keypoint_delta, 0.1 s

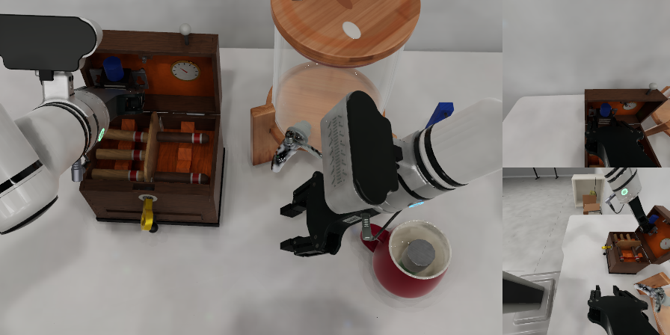R 48 612 225, -54 84 1, 2 0 100, 35. L -169 596 396, 3 72 69, 100 0 -5, 36. Camera 768, 0 90 44, 100 0 0

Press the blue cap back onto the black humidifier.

R500500500500500495500500504 L501499507479500502520500500
